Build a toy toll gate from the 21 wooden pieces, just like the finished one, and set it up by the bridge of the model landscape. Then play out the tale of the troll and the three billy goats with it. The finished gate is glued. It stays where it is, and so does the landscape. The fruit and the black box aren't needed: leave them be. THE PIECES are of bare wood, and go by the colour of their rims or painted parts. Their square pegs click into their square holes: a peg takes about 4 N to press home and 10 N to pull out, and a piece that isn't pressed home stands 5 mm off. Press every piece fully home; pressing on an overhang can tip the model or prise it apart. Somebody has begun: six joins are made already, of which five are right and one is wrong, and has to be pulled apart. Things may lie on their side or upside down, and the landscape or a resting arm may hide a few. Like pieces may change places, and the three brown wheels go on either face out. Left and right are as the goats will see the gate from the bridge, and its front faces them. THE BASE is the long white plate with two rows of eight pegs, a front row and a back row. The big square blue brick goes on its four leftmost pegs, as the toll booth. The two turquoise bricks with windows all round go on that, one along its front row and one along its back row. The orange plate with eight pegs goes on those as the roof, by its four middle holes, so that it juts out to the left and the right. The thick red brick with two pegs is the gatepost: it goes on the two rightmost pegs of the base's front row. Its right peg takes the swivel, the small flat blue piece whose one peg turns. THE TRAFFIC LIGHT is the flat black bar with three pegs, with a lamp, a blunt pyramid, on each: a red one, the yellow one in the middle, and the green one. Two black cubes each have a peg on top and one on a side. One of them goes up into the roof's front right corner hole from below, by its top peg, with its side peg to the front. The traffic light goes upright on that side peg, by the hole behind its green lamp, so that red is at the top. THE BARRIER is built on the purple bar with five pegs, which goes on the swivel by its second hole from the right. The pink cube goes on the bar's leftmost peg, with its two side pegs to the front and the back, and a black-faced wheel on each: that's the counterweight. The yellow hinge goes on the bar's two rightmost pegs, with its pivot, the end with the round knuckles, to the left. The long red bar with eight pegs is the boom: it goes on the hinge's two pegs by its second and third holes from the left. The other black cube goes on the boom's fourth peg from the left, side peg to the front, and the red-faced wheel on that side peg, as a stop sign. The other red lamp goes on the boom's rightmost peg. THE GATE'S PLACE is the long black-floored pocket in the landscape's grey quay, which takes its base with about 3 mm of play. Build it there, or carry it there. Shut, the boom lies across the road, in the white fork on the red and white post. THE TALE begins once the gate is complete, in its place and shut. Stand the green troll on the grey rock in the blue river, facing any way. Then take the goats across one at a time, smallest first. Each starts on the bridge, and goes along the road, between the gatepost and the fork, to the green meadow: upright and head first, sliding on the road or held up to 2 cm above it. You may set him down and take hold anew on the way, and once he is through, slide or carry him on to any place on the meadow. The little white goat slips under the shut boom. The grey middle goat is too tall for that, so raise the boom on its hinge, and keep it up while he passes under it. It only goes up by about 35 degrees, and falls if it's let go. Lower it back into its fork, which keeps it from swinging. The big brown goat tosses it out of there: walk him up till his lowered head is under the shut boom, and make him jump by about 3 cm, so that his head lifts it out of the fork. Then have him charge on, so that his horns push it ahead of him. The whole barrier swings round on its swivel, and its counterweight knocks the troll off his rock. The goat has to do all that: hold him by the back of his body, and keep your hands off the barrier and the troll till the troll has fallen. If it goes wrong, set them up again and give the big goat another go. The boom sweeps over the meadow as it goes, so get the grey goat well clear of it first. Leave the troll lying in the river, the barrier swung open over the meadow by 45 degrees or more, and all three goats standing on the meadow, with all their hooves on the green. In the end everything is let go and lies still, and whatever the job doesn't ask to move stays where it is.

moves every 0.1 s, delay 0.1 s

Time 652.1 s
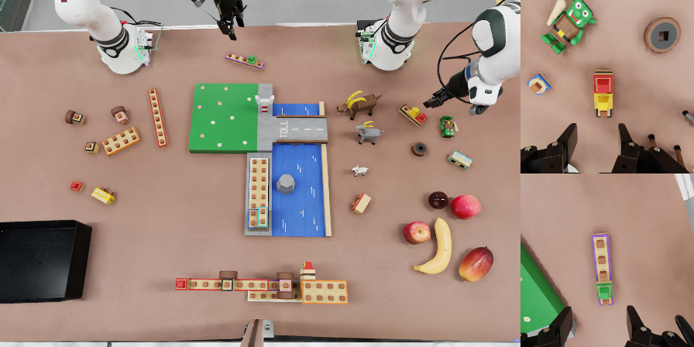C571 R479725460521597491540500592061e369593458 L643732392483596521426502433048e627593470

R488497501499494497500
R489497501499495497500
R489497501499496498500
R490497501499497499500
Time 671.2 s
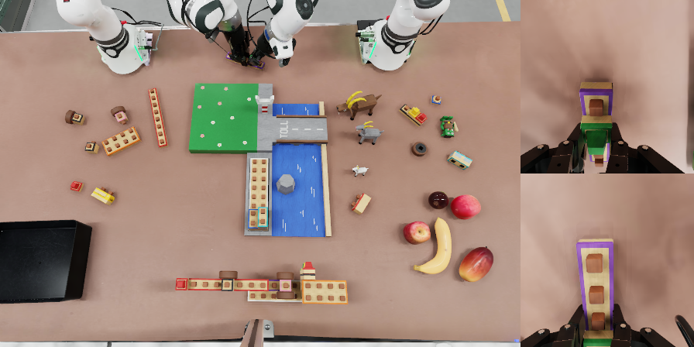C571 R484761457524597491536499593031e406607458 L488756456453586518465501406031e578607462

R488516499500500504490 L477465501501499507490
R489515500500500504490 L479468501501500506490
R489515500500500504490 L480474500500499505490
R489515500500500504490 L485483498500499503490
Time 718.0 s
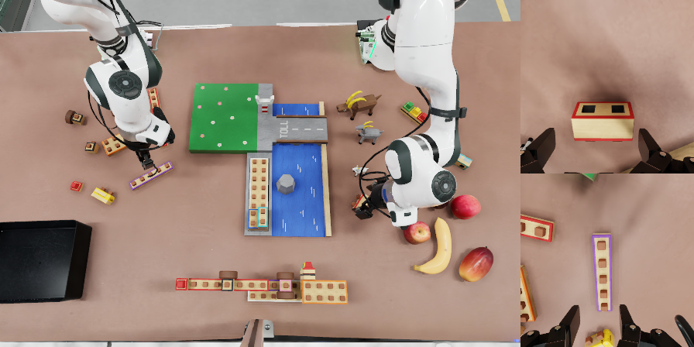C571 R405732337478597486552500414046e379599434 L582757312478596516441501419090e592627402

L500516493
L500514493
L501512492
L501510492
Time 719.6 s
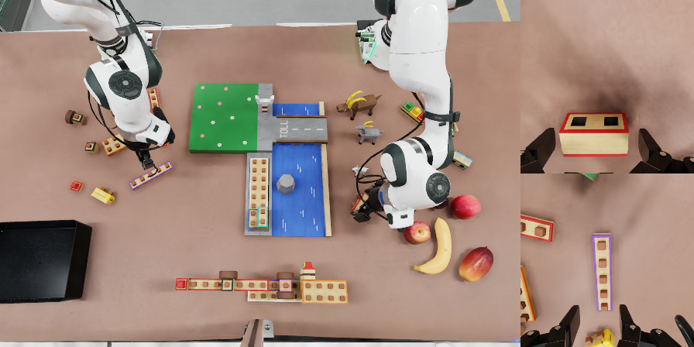C571 R405732337478597486552500414046e379599434 L581762310479597514441499419090e591630401

hold
hold
hold
hold
hold
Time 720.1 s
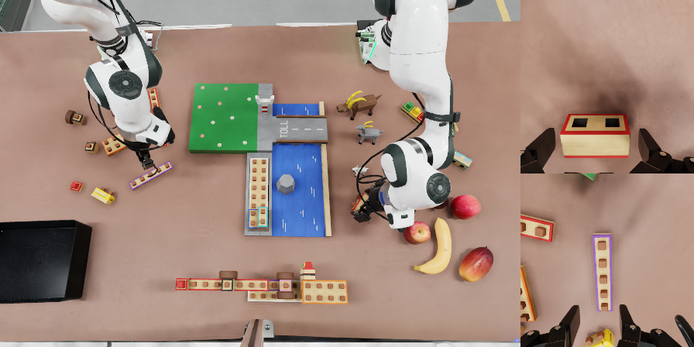C571 R405732337478597486552500414046e379599434 L581762310479597514442499419090e591630401

L500499501501500500460
L500500500501500500460
L501500500500500500460
L501500500500499499460
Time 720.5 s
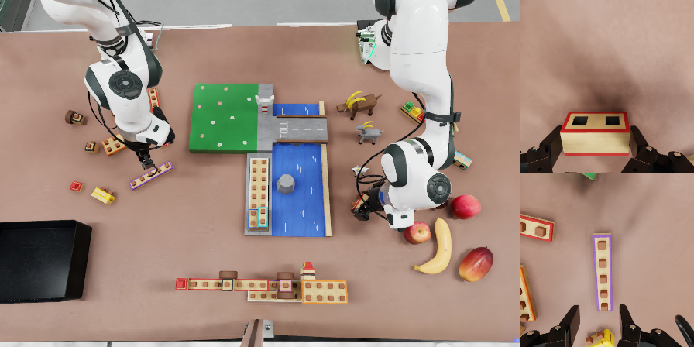C571 R405732337478597486552500415046e379599434 L581762310479597515441500419069e591630400

L501500500500500499460
L501500500500500499460
L501500500500500499460
hold
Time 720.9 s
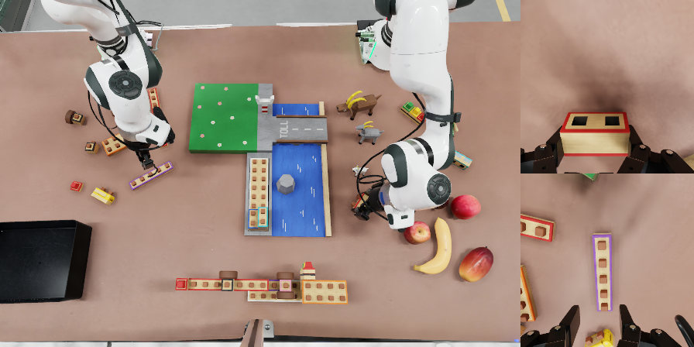C571 R405732337478597486552500415046e380599435 L581762310479597515441500419064e591630400

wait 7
R512494506497499500500 L501495500
R525488511494497501500 L501489500
R529486513493497501500 L501486501
R535481518491496501500 L501483502
R536478521489496500500 L502480504
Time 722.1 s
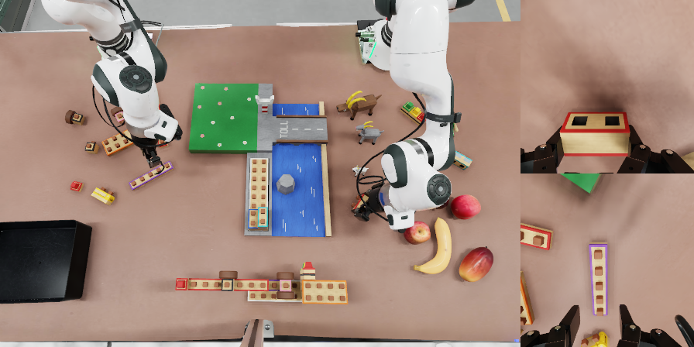C571 R411731339477596483554498416046e380599436 L581761309479597514442499419064e591630400

R537475523488495500500 L501477506
R526480521491497499500 L501479507
R525480523491496499500 L499477509
R526479523489496499500 L497477510
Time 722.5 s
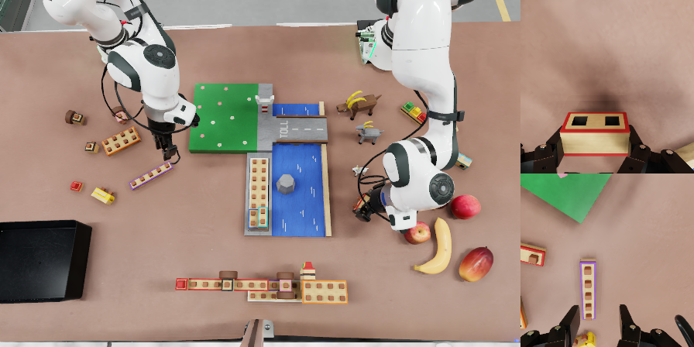C571 R423726343477594473558491419046e379598439 L581757308479597514442499419064e591628401

R531478525487495500500 L495476512501501501490
R525482523490496499500 L496479512
R526482524489495499500 L491477516502503503490
R527480522488495500500 L486474520503504505490
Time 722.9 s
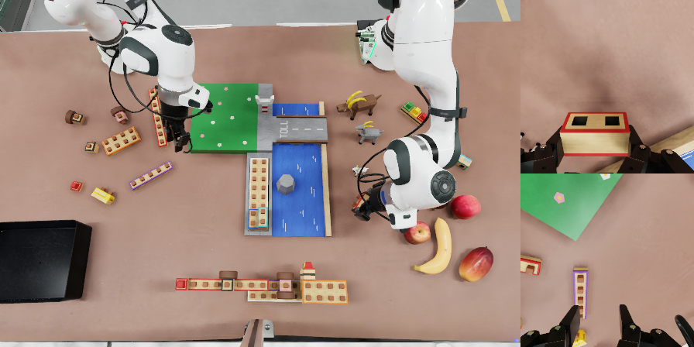C571 R433722347478590463562484423046e377597442 L579753308479597514441499419064e592626403

R531478523486494500500 L480471523503506506490
R524482520489495500500 L484475520502506505490
R526480520488495500500 L478473522502508508490
R528478518486495500500 L473472526502511510490
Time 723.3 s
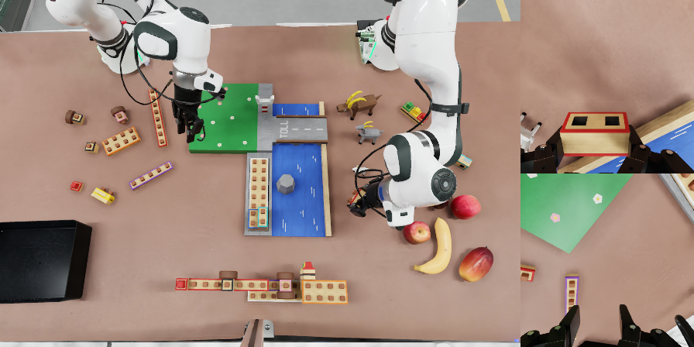C571 R442718353479586453567478429046e377596444 L574748311475595517439498421064e592624404

R534475518484494500500 L467470529502513513490
R527479515487495499500 L474474524502511511490
R529478515486495500500 L473474524501510513490
R531477513485494500500 L471475524501511514490
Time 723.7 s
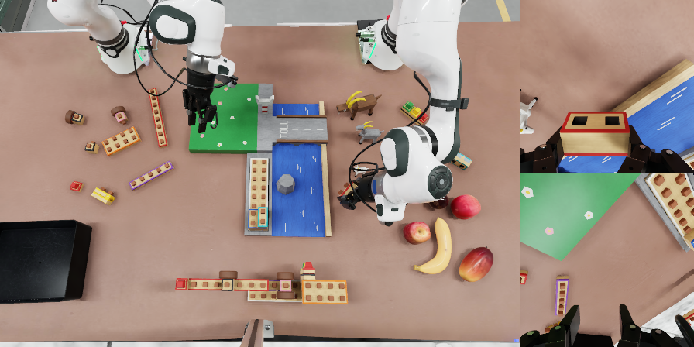C571 R452713359480579442571471436046e378596446 L565741316470593522432495427064e593621407

R536475515483494501500 L466473526501512517490
R530480512487495500500 L472477522501509515490
R533481512486495500500 L471476521501509516490
R536482510485495501500 L469475521501509517490
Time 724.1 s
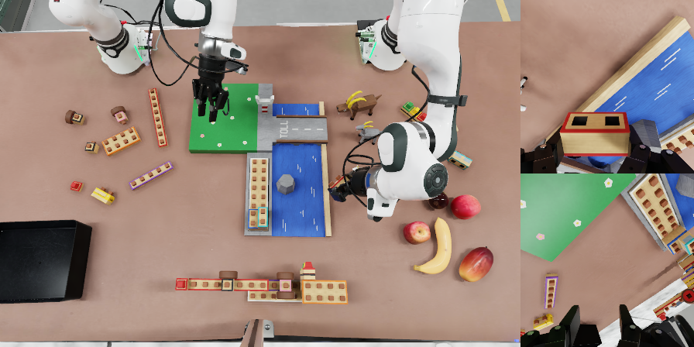C571 R460708363481572433574466442046e380596448 L558738320465590527426491434064e594619408

R541480511483494501500 L464473523501510519490
R534485508486495500500 L471477518500508517490
R537485509486495500500 L470476517499508517490
R539484508485495501500 L469475518499508518490
